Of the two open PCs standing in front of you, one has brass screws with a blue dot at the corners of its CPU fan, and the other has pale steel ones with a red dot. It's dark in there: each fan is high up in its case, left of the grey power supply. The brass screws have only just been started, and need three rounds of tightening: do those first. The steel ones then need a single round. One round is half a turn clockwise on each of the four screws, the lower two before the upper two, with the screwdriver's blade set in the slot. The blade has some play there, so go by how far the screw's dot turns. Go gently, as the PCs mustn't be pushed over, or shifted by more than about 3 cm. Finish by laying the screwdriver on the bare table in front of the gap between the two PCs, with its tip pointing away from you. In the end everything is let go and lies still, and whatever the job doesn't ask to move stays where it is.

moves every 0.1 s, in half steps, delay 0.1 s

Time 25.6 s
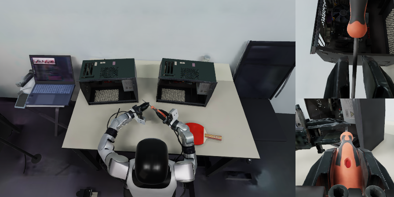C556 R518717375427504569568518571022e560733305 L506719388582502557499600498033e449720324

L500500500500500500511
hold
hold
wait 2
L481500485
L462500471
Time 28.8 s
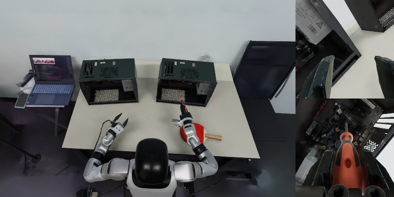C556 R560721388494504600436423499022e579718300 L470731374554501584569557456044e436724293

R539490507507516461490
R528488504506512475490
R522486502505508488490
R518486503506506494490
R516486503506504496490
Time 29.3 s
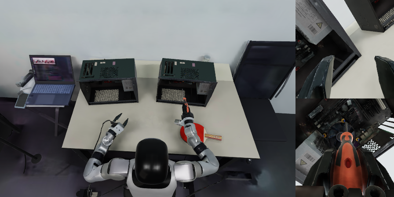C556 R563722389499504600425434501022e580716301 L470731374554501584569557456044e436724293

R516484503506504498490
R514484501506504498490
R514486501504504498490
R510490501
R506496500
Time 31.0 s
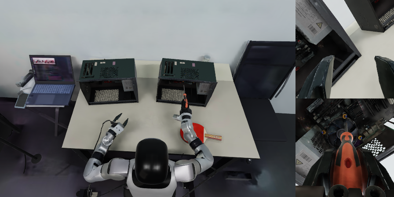C556 R563720397508500600424436506022e575718309 L470731374554501584569557456044e436724293

R494508521498500500490
R495510518
R493508517498500500490
R493506513
R491506513
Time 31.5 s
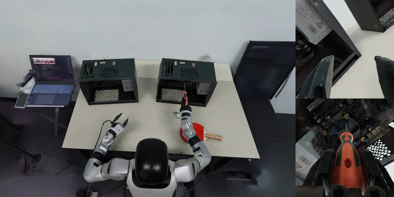C556 R564721401510501599424436508022e573718312 L470731374554501584569557456044e436724293

R491504513
R489504509
R490504505
R488504503
R488504503
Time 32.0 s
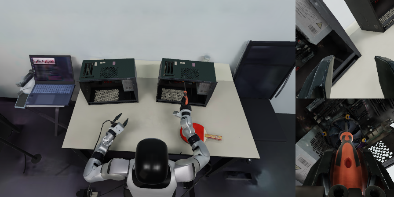C556 R564721402510501599424436509022e572718313 L470731374554501584569557456044e436724293

R488504503
R488504503
R492502501
R496500500
hold
hold
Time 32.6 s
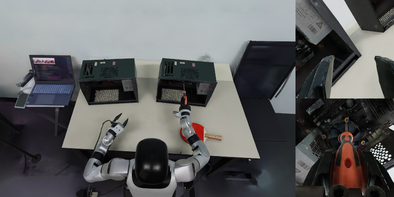C556 R563721402509501600424436508022e572718313 L470731374554501584569557456044e436724293

hold
hold
R498500502
R496500504500500498490
R498502504
R502504502
R502504500
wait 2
R502504502
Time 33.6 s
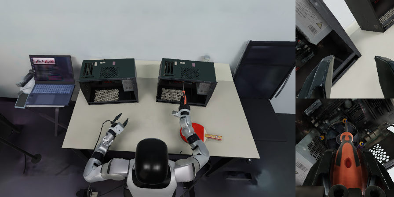C556 R562721403508501600423436507022e572718314 L470731374554501584569557456044e436724293

R502506504
R502504504
hold
hold
hold
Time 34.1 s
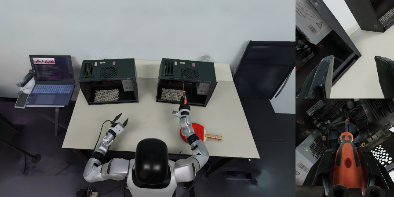C556 R563722403509502600423436508022e571718314 L470731374554501584569557456044e436724293

hold
R498498502
R498498502
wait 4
R500500504
R500500504
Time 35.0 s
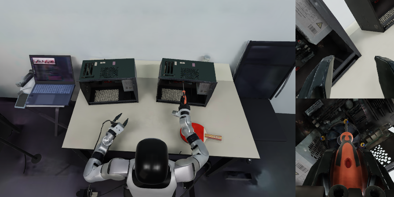C556 R563722403509502600423436508022e571718314 L470731374554501584569557456044e436724293

hold
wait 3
R500500502
R500500504
R500500504
hold
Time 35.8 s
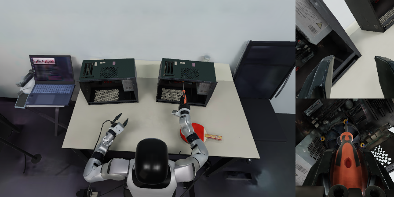C556 R563722404509501600423436508022e571718315 L470731374554501584569557456044e436724293

hold
hold
R500500502
R500500504
hold
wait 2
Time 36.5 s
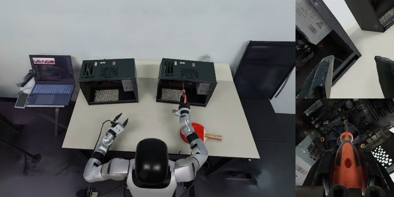C556 R563722405509502600423436508022e570718315 L470731374554501584569557456044e436724293

hold
R500500502
R500500504
hold
hold
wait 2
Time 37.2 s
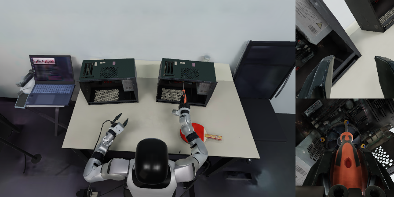C556 R563722405509502600423436508022e570718316 L470731374554501584569557456044e436724293

R500500502
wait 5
R500500502
R500500504
hold
hold
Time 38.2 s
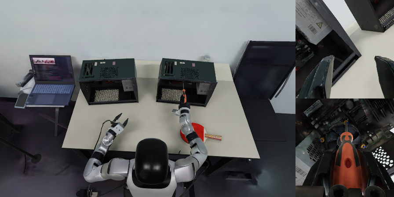C556 R563722406509502600423436508022e570718316 L470731374554501584569557456044e436724293

hold
hold
R500500500501500514490
R500500498502500528490
R498498498504500552490
R498498498505500568490
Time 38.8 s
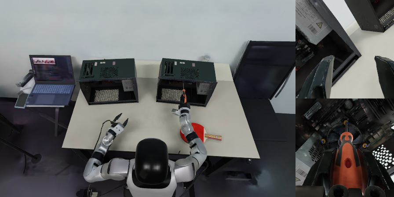C556 R563722406509502600433426507022e569719316 L470731374554501584569557456044e436724293

R500498498508500578490
R500496498508500578490
R500496498508498578490
R500496498508498578490
R500496496508498580490
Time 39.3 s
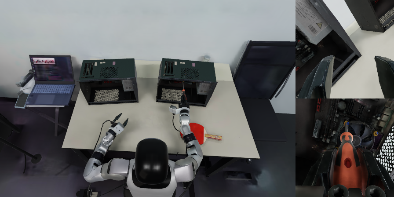C556 R562722406510501600485401503022e565723315 L470731374554501584569557456044e436724293

R500496496506498580490
R502496496506500580490
R502496498506500578490
R502498498508500578490
R502500496508500578490
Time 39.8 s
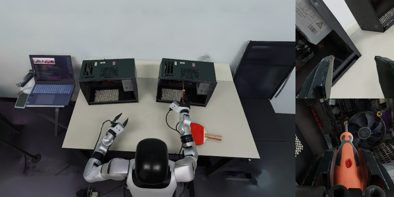C556 R561722406510502599545411497022e560726315 L470731374554501584569557456044e436724293

R502498496508498578490
R502498496506498578490
R502500496506498578490
R500500496506498578490
R500500498506498576490
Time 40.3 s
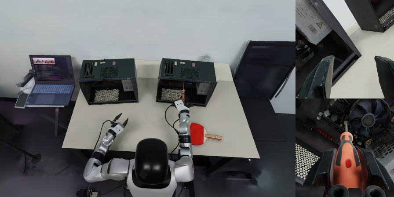C556 R561721406510502599587452492022e554729316 L470731374554501584569557456044e436724293

R498500498506498576490
R498500498506498576490
R496498498508498578490
R494498498508498578490
R494498498508498576490
